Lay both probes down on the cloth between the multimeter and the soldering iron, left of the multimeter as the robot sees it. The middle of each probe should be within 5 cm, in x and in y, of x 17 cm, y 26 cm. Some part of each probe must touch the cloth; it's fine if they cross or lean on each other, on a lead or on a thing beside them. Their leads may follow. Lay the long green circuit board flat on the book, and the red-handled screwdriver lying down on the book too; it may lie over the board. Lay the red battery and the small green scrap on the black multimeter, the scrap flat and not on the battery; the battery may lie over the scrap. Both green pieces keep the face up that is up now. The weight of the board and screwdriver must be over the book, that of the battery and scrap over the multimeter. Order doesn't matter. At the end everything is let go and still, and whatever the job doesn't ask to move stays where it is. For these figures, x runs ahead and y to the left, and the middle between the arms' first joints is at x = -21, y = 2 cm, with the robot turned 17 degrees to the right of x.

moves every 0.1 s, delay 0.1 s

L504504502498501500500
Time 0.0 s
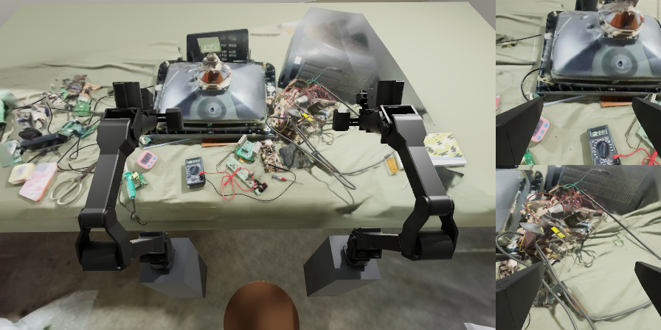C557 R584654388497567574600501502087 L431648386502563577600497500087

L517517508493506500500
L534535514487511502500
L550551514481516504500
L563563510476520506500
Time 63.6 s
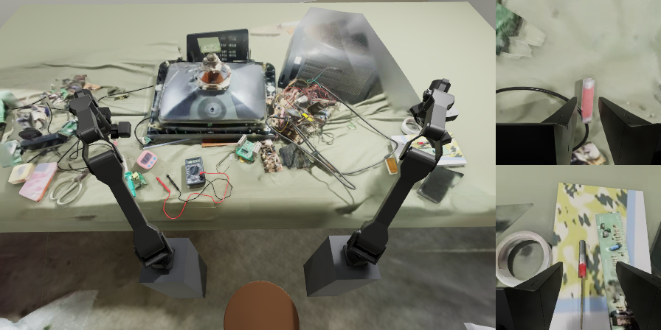C557 R678698406556583508512501401051 L360711413487597521599510514021

L500512502499501500500
L499511502
L498509502
L499508502
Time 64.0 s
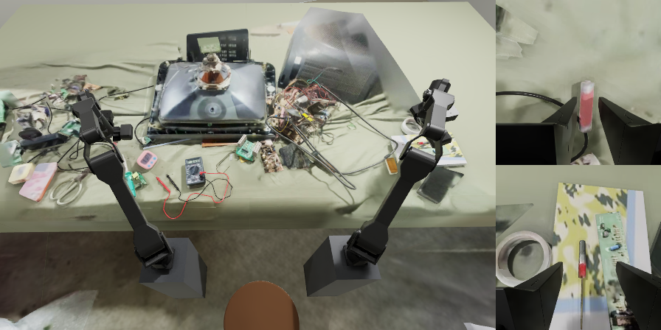C557 R678698406556583508512501401051 L360716413488597520599510513021

L499508502
L498507502
L499504501500500500479
L499502501500500500479
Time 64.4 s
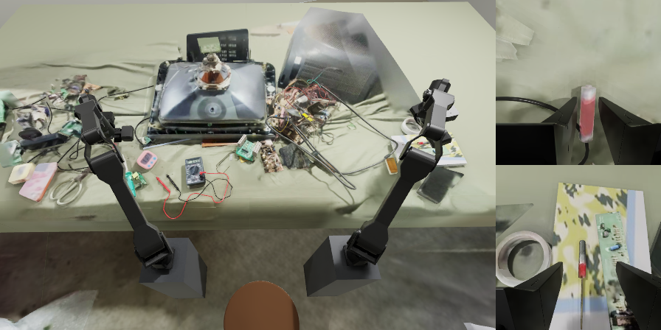C557 R678698406556583508512501401051 L360719414488597520599510513011

L500501501500500500489
L500500500500500500490
L500500500500500500490
L501494499501500500490
L501488498502500501490
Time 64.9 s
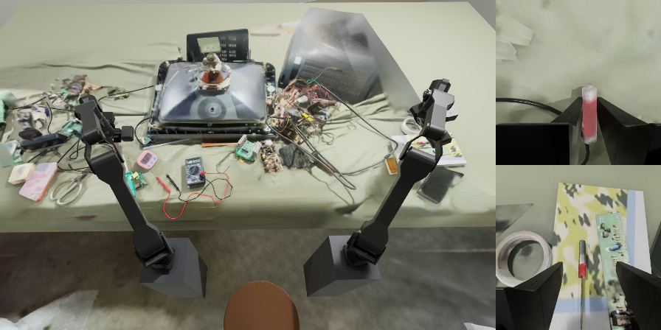C557 R678698406556583508512501401051 L360719414488597520599510513011

L501485499503500501490
L500486500503500502490
L501487498
L502486496
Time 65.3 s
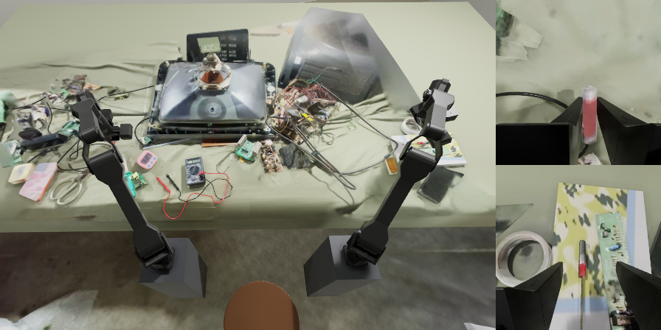C557 R678698406556583508512501401051 L360713413486596523598511514011

L503484497
L502486497
L501487497
L502486496501500501490
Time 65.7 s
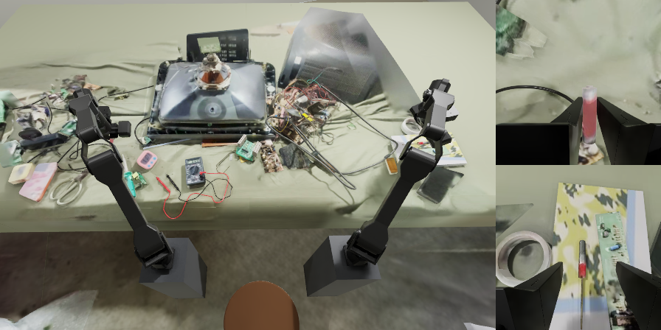C557 R678698406556583508512501401051 L361708412486596523598511514011

L502485497
L502486498
L502486497501500500490
L502485497
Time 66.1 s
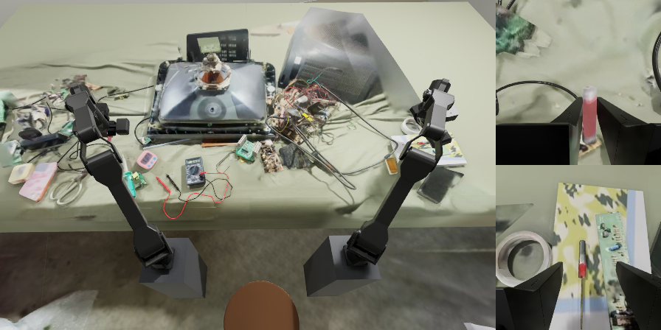C557 R678698406556583508512501401051 L362703411485596524598512514011

L502486497501500501490
L502487497
L501493498
L500498500
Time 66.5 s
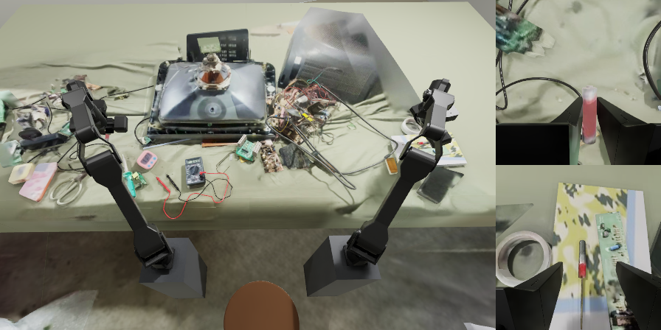C557 R678698406556583508512501401051 L362698410485596525598512514011

hold
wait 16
L507500501500503500490
L526502505499511499490
L551503507497522499490
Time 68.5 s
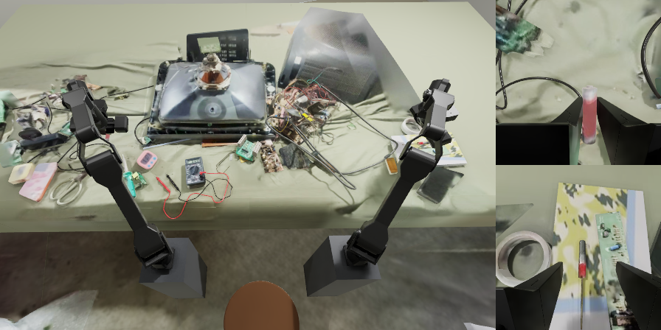C557 R678698406556583508512501401051 L366698410486596525599512509011

L574505506495533499490
L591507500494540499490
L600508491494545498490
L603509480494548498490
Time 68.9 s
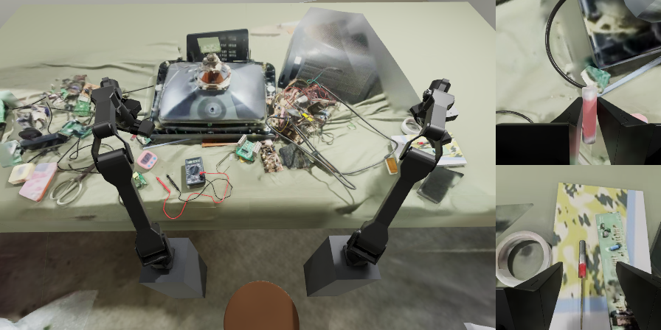C557 R678698406556583508512501401051 L395700411499597523593509464011

L601510469495549498490
L592510461496547497490
L579510456497543497490
L562509457498537497490
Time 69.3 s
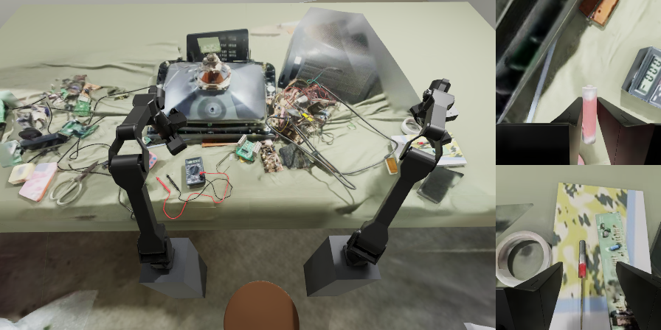C557 R678698406556583508512501401051 L437704396517598510545501410011

L544507464498528498490
L525503478499517499490
L510500492500506499490
L502500498
